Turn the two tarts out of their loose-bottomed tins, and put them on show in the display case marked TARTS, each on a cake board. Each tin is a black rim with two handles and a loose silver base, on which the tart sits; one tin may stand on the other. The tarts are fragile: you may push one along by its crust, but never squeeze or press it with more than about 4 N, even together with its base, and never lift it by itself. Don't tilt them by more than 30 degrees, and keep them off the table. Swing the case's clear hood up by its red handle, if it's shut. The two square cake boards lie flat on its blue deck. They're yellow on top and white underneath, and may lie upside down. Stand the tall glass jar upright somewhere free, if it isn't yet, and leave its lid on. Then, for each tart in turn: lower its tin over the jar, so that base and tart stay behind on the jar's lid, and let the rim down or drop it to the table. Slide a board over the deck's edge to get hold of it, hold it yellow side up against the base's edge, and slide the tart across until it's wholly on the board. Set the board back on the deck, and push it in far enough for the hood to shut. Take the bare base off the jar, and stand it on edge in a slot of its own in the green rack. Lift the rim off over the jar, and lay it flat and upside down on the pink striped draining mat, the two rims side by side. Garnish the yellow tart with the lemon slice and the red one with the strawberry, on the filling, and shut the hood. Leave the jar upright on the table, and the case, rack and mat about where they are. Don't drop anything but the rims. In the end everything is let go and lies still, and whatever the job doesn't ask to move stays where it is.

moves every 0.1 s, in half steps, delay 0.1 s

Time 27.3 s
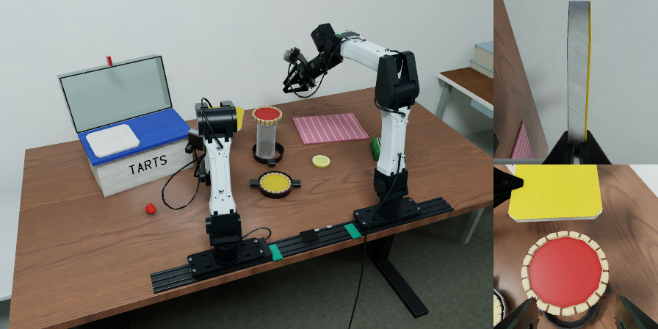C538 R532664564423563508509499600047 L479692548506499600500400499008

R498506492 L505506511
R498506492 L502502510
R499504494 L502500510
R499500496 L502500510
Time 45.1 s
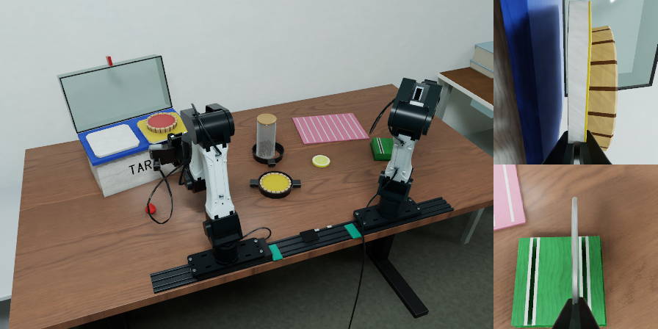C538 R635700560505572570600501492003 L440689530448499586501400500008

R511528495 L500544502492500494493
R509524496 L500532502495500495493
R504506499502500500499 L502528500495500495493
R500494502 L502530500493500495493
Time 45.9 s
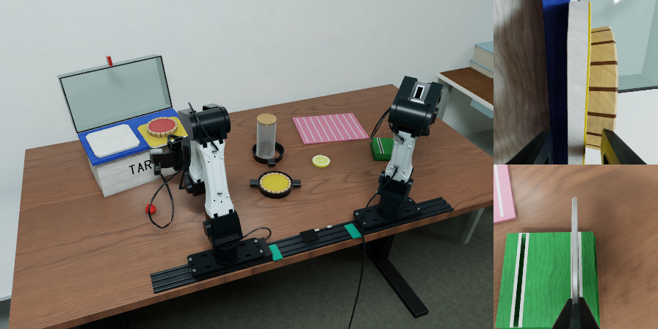C538 R637703560505572570600501492003 L440693531448501586500400501033

R498494500
R498494500
R500494500 L517512486493502497500
R500494500 L531520473489504496500
R500494500 L543514466480510513500
R498494500 L548500467474516530500
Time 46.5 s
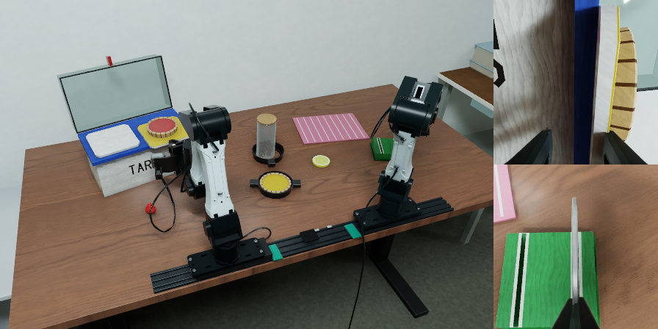C538 R637703560505572570600501492003 L442696526448506585499400506033

R498494500 L536496477458522559510
R500494500 L519482492447526582510
R500494500 L509468504442528595511
R500494500 L504456509441528604507
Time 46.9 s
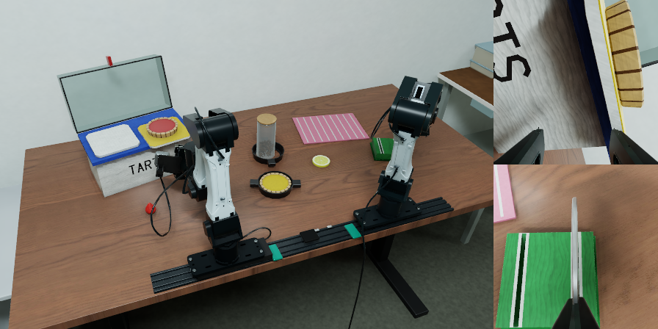C538 R637703560505572570600501492003 L445698522453516587523407529044

R500494500 L505454513442528605511
R498494500 L503454514440526606508
R498494500 L500460500439522602510
R500494500 L493460489443520599507
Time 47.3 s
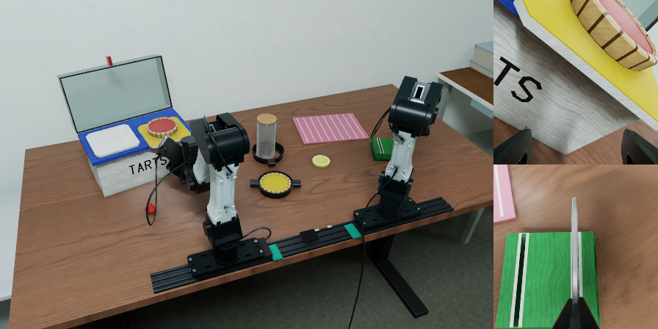C538 R637703560505572570600501492003 L446698520455529585567449553060

R500494500 L495460495449520590509
R500494500 L499464504454518576506
R500494500 L500464516467514555500
R498494500 L497462523482512537500
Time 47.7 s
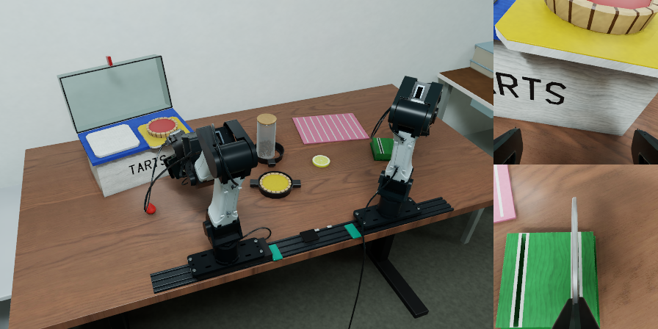C538 R637703560505572570600501492003 L446698518452535580583487555068

R498494500 L490460529495506522500
R500494500 L491462533501504512500
R500494500 L491470533504504507500
R500494500 L492478528
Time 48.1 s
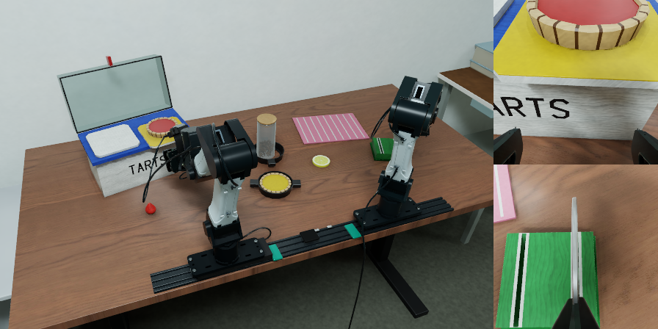C538 R637703560505572570600501492003 L445695520451535580585499553068

R500494500 L497480523
R498494500 L499474521
R498494500 L498476519
R500494500 L498476517
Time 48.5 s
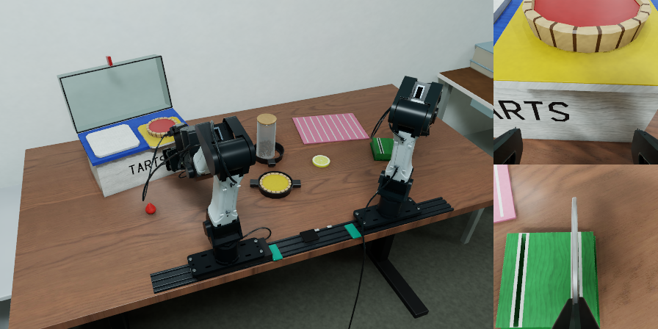C538 R637703560505572570600501492003 L445696521451535580585500552068

R500494500 L498476517
R500494500 L500476518
R498494500 L500476518
R498494500 L500476518
R500494500 L498476517
R500494500 L498476517
R500494500 L500476518
R500494500 L500476518
R498494500 L498476517
R498494500 L498476517
R500494500 L500476518
R500494500 L500476518
R500494500 L500476518
R500494500 L498476517
R498494500 L498476517
R498494500 L500476518
R500494500 L500476518
R500494500 L498476517
R500494500 L498476517
R500494500 L500476518
R498494500 L500476518
R498494500 L500476518
R500494500 L498476517
R500494500 L498476517
R500494500 L500476518
R498494500 L500476518
R500494500 L500476516
R500494500 L498476517
R500494500 L498476519
R498494500 L500476518
R498494500 L500476518
R500494500 L500476516
R500494500 L498476517
R500494500 L498476517
R500494500 L500476518
R500494500 L500476518
R498494500 L500476516
R498494500 L498476517
R500496500 L500476516
L500476518
L500476518
L498476517
L498476517
L500476516
L500476518
L500476518
L500476516
L498476517
L500476516
L500476518
L500476518
R500506500499504504499 L499474525
R500512498497506507499 L501470533
R500516498497506507499 L501468539505504503500
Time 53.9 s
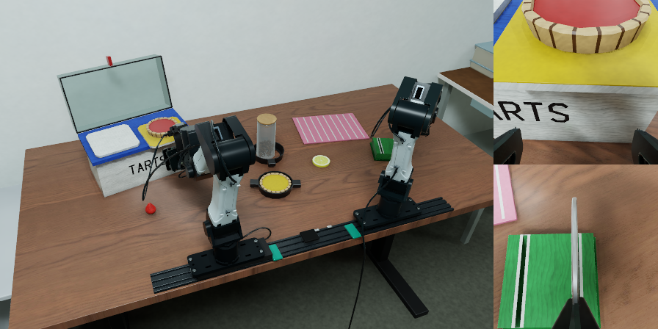C538 R637703560505571570600502491003 L445696522451535580585500552068

R500518498495506507499 L501466541505504503500
R497524497495504505499 L500470535
R497530497495502503499 L501474531
R497538497 L499486515
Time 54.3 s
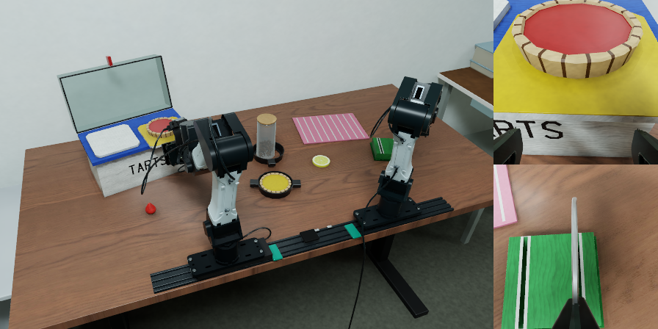C538 R637703560505571570599504489003 L444693525451534581586500552068

R497542497494498501499 L498498502502500500500
R497544497493494497499
R493546497494490493499
R493542495494490493499 L502502502
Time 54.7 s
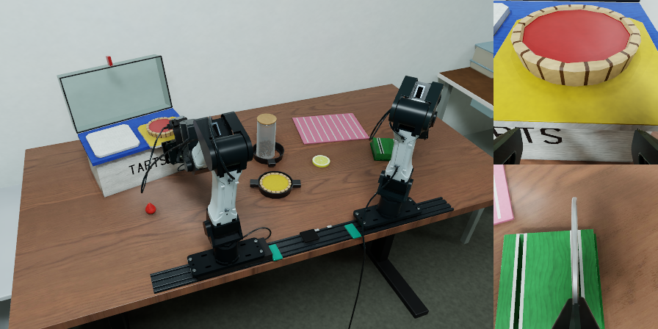C538 R637706560505571570599504489003 L444692526451533581586500552068

R495538495493492495499 L503502503
R500520498497496497499 L502502502
R504508499500498498499 L502502502
R502506500 L502502502
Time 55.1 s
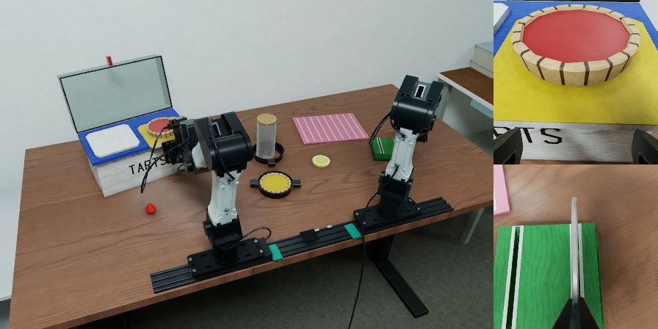C538 R637709560505571570600502491003 L444692526451533581586500552068

R500506500 L502502502
R500506500 L502502502
R500506500 L502502502
R500506500
R500506500
R500506500
R500506500
R500506500
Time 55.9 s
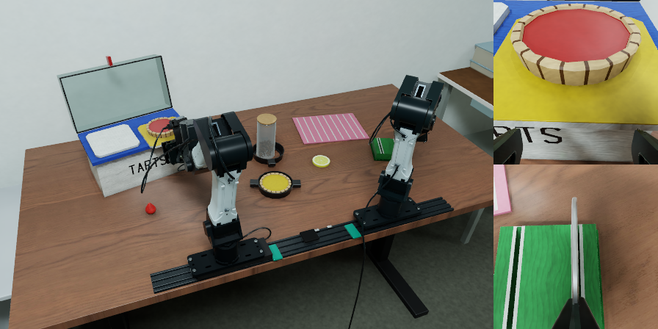C538 R637709560505571570600502492003 L444693526451533581586500552068

R500508498
R500506498
R500506498
R500504498
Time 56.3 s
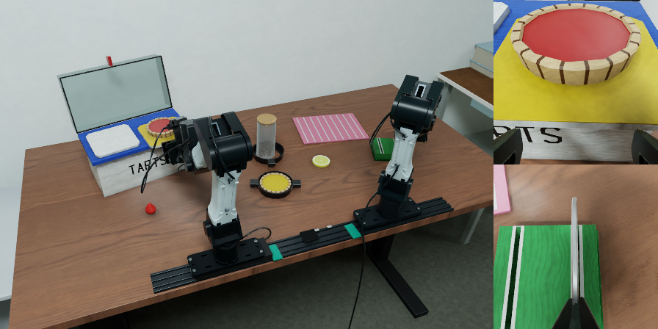C538 R637709560505571570600501492003 L444693526451533581586500552068

R500502498500500500525 L496484517503502503500
R500500500500500500525 L491470535507506505500
R500500500500500500515 L487466540507506505500
L485458542509504504500
